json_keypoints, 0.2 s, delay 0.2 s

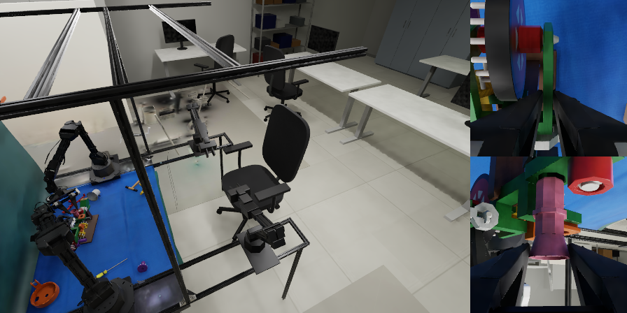R 123 -35 172, -34 66 -67, -87 -48 -3, 29. L 169 73 136, 0 -1 -100, 98 -20 0, 7. Camera -346 1033 1182, -32 -70 -63, -91 42 0
{"right": {"points": [163.8, -114.1, 252.4, 144.2, -22.8, 173.2, 101.3, -46.5, 171.6]}, "left": {"points": [168.6, 74.1, 255.9, 181.9, 70.4, 135.9, 155.6, 75.9, 135.8]}}

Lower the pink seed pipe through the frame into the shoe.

{"right": {"points": [164.2, -113.9, 239.0, 131.9, -29.8, 159.0, 114.3, -39.5, 158.5]}, "left": {"points": [168.3, 73.9, 255.9, 178.4, 70.8, 135.9, 158.8, 74.9, 135.9]}}
